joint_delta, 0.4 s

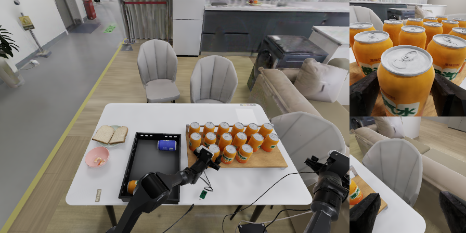R joints -45 62 -50 0 18 0, 247 -543 291, 61 -67 -44, -73 -69 4, 83. L joints -47 125 -75 -14 -34 9, 415 -136 114, 73 -63 -24, -65 -76 0, 68. Camera -82 75 895, 70 0 -71, 1 -100 1

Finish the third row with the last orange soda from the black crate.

R500500500500500500499 L498507498500497500515
